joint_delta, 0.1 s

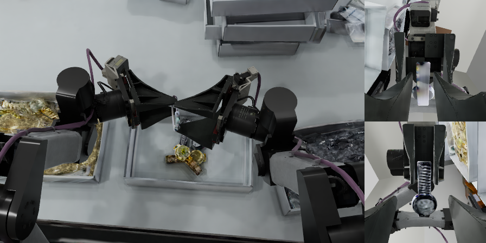R joints 14 105 42 55 -60 96, 329 22 166, 27 96 -7, -22 -1 -97, 72. L joints -3 102 39 51 62 -91, 354 49 157, 43 -90 -10, 24 0 97, 28. Camera -2 -16 861, 42 5 -91, 11 -99 0

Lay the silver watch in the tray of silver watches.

R500509498510505503501 L500500500500500500494
